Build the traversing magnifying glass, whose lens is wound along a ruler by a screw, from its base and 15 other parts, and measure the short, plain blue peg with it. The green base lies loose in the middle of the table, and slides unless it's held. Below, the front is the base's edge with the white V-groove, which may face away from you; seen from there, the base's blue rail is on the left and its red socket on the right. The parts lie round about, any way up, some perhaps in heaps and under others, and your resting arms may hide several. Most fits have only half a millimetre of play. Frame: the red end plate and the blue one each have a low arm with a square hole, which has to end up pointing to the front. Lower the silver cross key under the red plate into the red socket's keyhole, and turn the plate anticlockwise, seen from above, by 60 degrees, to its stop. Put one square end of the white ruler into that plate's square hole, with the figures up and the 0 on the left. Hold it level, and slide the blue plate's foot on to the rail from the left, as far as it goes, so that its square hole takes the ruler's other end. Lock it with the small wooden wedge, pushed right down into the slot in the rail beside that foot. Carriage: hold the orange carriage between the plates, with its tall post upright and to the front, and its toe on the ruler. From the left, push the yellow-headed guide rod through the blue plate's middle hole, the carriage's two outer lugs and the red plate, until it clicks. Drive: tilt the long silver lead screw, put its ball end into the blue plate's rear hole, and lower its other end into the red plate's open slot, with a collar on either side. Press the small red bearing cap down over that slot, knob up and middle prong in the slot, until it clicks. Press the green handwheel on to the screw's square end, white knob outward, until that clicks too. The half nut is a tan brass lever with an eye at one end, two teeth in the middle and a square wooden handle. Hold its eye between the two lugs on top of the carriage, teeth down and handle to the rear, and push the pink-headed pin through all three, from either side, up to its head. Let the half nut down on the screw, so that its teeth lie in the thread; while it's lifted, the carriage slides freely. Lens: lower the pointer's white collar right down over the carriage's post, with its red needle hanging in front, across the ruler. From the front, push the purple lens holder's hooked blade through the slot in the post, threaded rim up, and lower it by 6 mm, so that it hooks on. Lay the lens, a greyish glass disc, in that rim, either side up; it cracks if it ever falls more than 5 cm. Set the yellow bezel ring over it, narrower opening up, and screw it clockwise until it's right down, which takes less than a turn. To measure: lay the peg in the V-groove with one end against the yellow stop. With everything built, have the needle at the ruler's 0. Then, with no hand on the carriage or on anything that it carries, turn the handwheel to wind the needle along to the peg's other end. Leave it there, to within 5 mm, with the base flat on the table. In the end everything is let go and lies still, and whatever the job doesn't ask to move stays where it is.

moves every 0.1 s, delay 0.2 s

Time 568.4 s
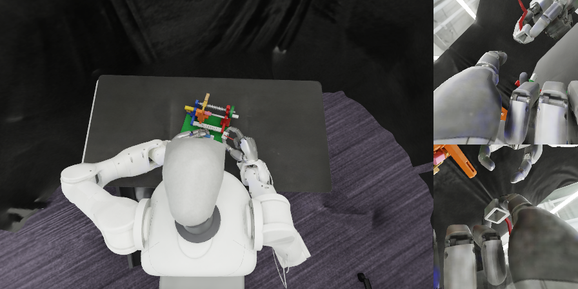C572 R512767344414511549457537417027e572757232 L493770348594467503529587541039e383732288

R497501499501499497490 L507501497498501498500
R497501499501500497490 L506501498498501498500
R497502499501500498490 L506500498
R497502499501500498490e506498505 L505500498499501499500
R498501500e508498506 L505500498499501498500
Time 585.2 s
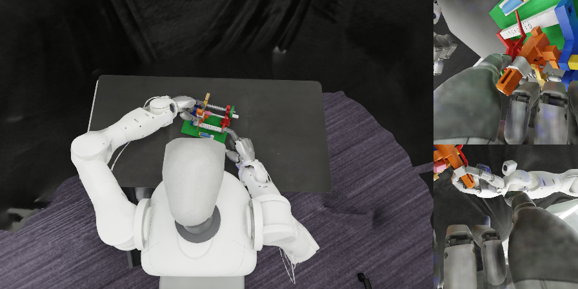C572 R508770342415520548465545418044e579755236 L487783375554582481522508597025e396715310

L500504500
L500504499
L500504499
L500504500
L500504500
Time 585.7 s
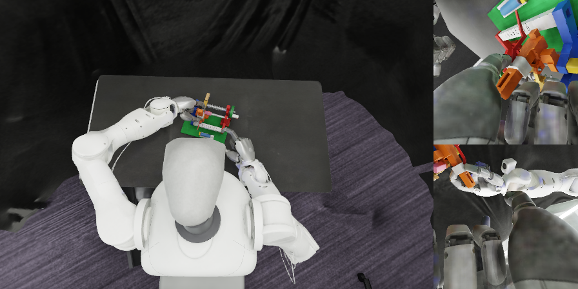C572 R508770342415520548465545418044e579755236 L487785375554582481522508597025e397715310

L500503500
L500502500
hold
hold
hold
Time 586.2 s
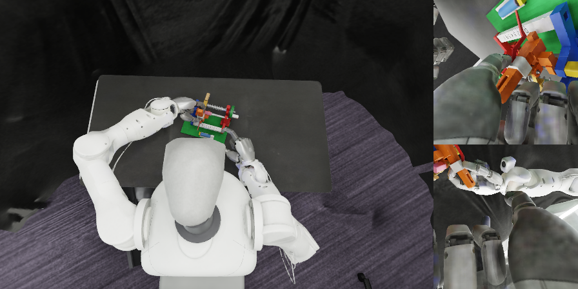C572 R508770342415520548465545418044e579755236 L487786375553582481522508597025e397716310

L500500500499501500514
L500500500499501500514
L500500499500500500514
hold
hold
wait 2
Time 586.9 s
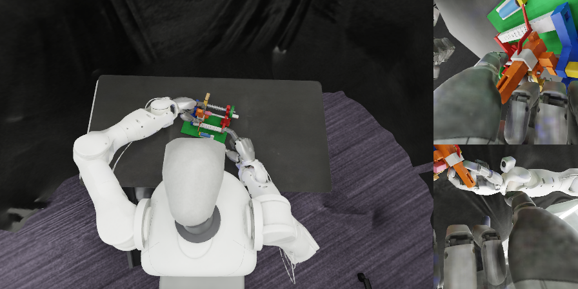C572 R508770342415520548465545418044e579755236 L487786375553582480523508597034e397716310

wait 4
R503499498
R505498497
R506498497
R506499497
R505499497
R504498498
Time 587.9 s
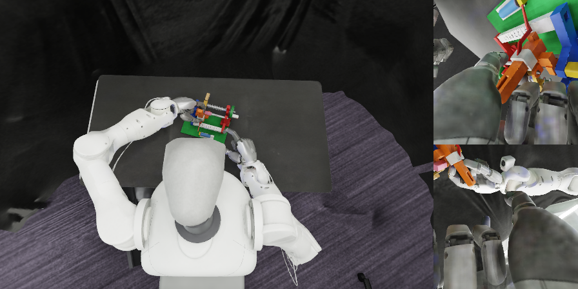C572 R510769341415520548465545418044e580753235 L487786375553582480523509597034e397716310

R504499498e508495503
R504499498e509495503
R503499499
R503499499
R503499498
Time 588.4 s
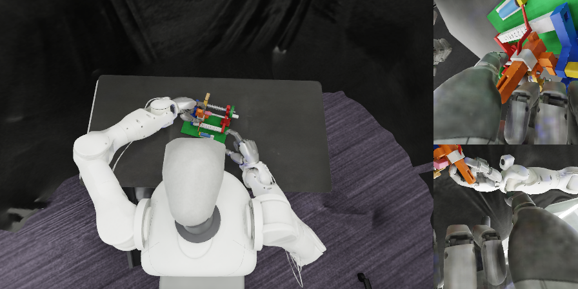C572 R512769340415520548465545418044e583751235 L487786375553582480523509597034e397716310

R503499498
R503499499
R503499499
R502499498e507495503
R502499498e508495504
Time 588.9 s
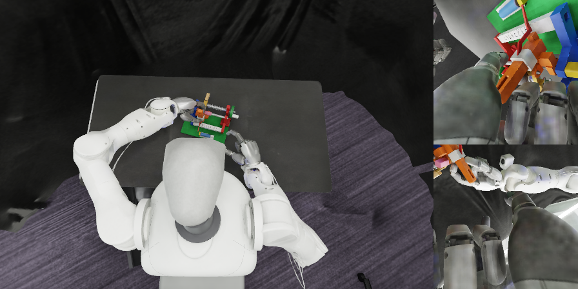C572 R513768339415520548465545418044e584750234 L487786375553582480523509597034e397716310

R503500499
R503500499
R503499499
R502499499
hold
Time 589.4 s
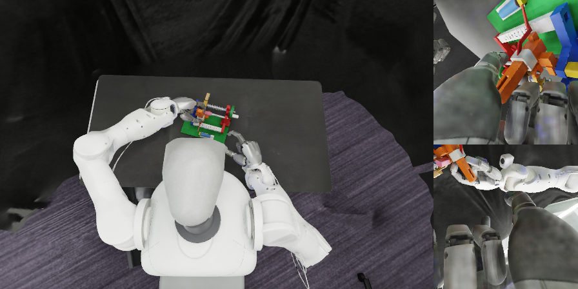C572 R515768338415520548465545418044e587748235 L487786375553582480523509597034e397716310

hold
hold
hold
R500500500500500500486 L498495501
R500500500500500500486 L495489502
R500500500500500500495 L494487503
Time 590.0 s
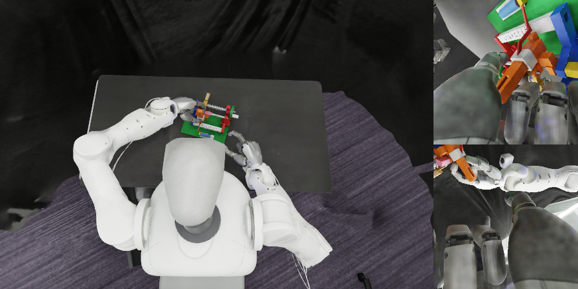C572 R515768338415520548465545418042e587748235 L486786375553582480523509597034e397716310

L494487502
L495489502
L492495502501496498500
L488501502501493496500
Re504498504 L485504502501492496500
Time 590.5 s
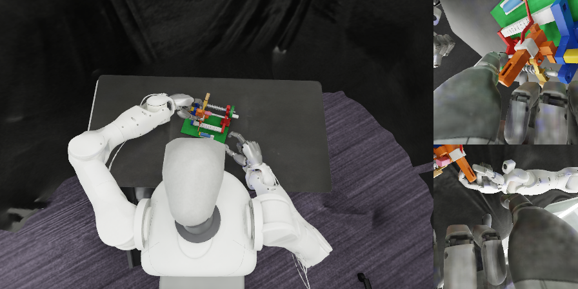C572 R515768338415520548465545418031e587748235 L484780376554582481522508597034e394713309

Re505498505 L487503502501493496500
R498503497499497497500 L487503502501493496500
R496506493498494494500 L486503502501492495500
R495508491498493493500 L486503503501492495500
R495507492498494494500 L487503502501493496500
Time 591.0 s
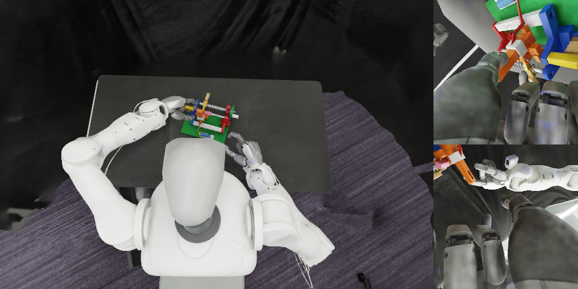C572 R514769337414523545469545416031e589747236 L477781378563577490510505599034e389715304

R496507493498494494500 L487501501501493496500
R496507492498493493500 L485501501501492495500
R495507492498493493500 L485501501500492495500
R495507492498494494500 L486501501500493495500
R496507492498494494500e511490511 L486499501500494495500
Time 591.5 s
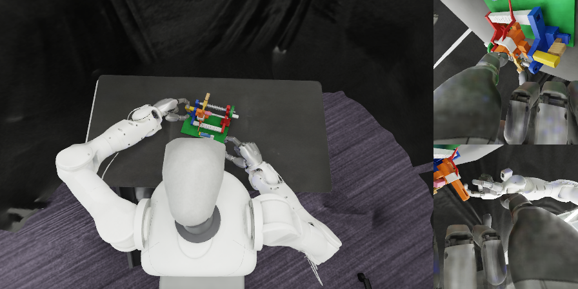C572 R512772333413536533485544412031e594743238 L470782379570571500496503600034e385717299

R496507493498494494500e511490511 L486497499500494495500
R497506493498494494500 L486496499500494495500
R496506493498494494500 L486497499500494495500
R497505494498495496500 L488498500500495496500
R498505494499496496500 L489497499500496496500
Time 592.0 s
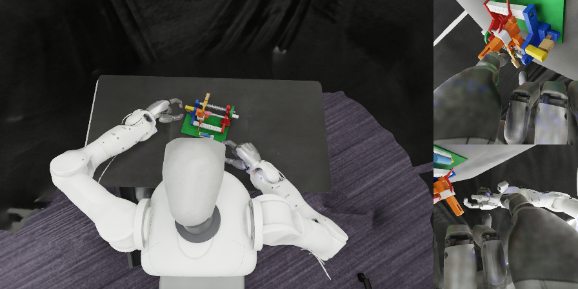C572 R509776329414546521500541409031e598739242 L463781379576564509485505599034e381718294

R497506494499495495500 L488496498500495495500
R496506494498495495500 L486496498499495495500
R497506493498495495500 L486495499499495495500
R497506493498495495500 L487495499500495495500
R497506494498495494500 L487496498500495495500
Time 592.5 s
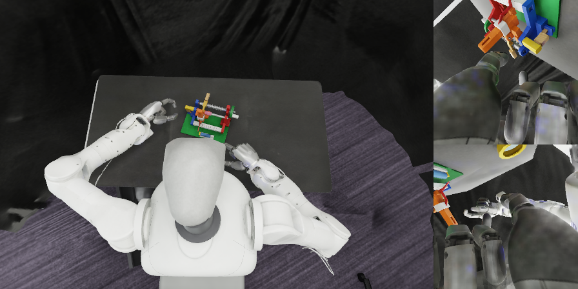C572 R507779326417554512512538408031e600738245 L456778379581557515477508597034e377718289

R497506494498495494500 L487496498499495495500
R497506494498494495500 L486495498499495496500
R497506493499494495500 L486495499500495496500
R497505493499495495500 L487495499500495495500
R497505494498495495500 L488496498499495495500
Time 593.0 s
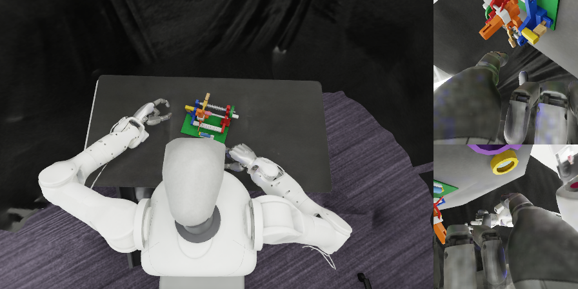C572 R505782322422562501525532409031e601737248 L449776378584550522469511594034e374718284

R497506494498495495500 L487496498499495495500
R497506493498495495500 L486495498500495495500
R497506493498495494500 L486495499500495495500
R497506494499495494500 L487496499499495495500
R497506494499495495500 L487495498499495495500
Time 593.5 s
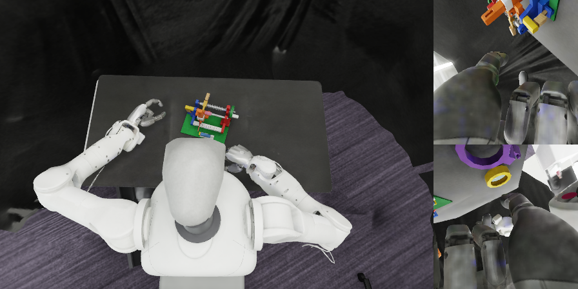C572 R503785319428569491536526410031e601737250 L442773378586542529461516591034e372717280

R496506494498495495500 L487495498500495495500
R496506493498495495500 L486496498500495495500
R497506493499495495500 L486496498499495495500
R497506494499495495500 L487495499499495495500
R497505494498494495500 L487495499500496495500
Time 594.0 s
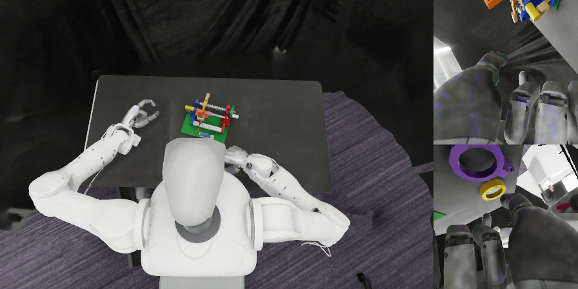C572 R501788315437575482547519414031e601738253 L435770377587534537455521587034e370716276

R497505494498495495500 L488496498500496496500
R497505494499496496500 L489496498499496496500
R498505495499496496500 L490496499499496496500
R498505495498496496500e500499510 L490497499500496497500
R498504496499496497500e501498509 L491497499500497497500
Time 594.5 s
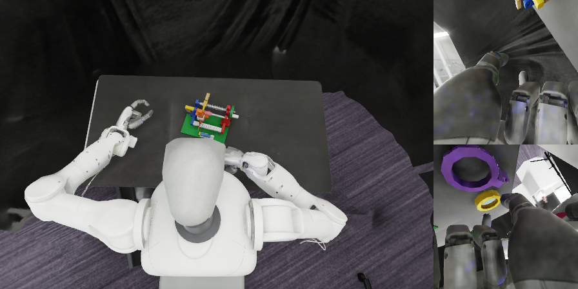C572 R500791312445580474556512418032e600740257 L429768377586527543450527583034e369714272

R500503497499497498500 L493498499500498497500
R500503497499498498500 L494498499500498498500
R499503497499498497500 L494498499499497498500
R499503497500498497500 L494498499500498498500
R499503497500498498500 L495499499500498498500
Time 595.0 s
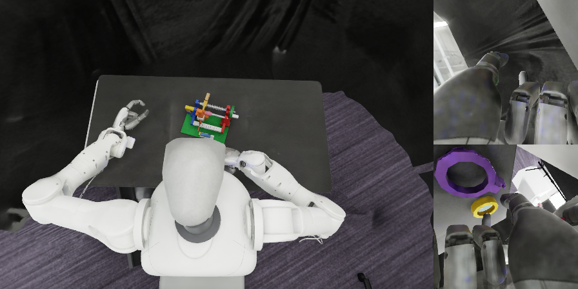C572 R499792310451582469561507421032e599740260 L425766377585523547448530580034e368714270

R499503497499498498500 L495499500
R500502498 L496498500500498499500
R500502498500499499500 L496498499500498498500
R500503498500498498500e502496507 L496499499
R500502498e502496508 L497499500500499499500
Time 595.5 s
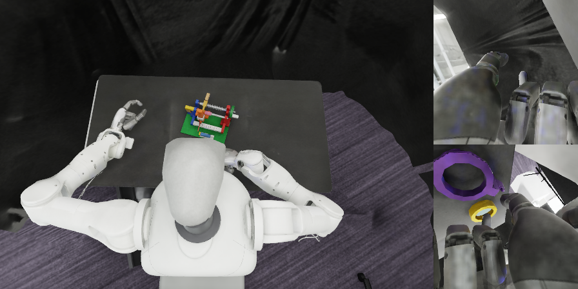C572 R498793309455583467564504423032e598741261 L423765377584520550446531578034e368713269

R501502499499499499500 L497499500
R500502498499499499500 L497499500499499499500
R500502498500499498500 L497499499
R500502498 L497499499500499499500
R500502498499499499500 L496499500500498498500
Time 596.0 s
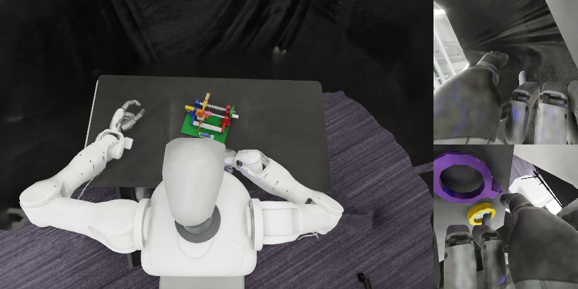C572 R497794308458584465566502425032e598741263 L421765376584519552445533577034e367713268

R501502498499498499500 L496499500
R500502498 L497499500
R500503498500499498500 L497499500500499499500
R501502499e502495508 L497499500
Re503495507
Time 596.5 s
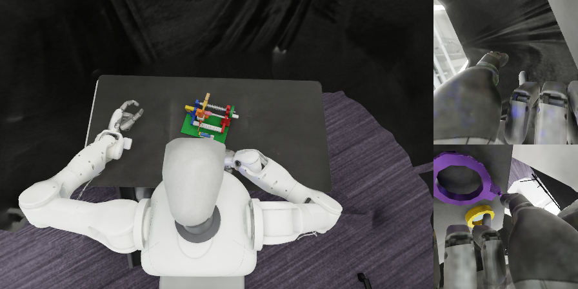C572 R497795308460584464568500426032e598741264 L419764376583517553444535576034e367712267

hold
hold
hold
hold
hold
hold
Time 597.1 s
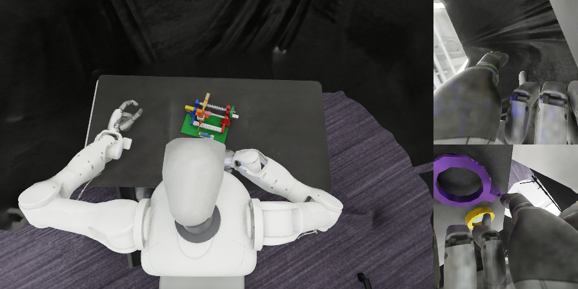C572 R497795307461585463568499427032e598740265 L419764376583517554444535575034e367712267

R499504499
R498507498
R498507498
R499506498
R499505498
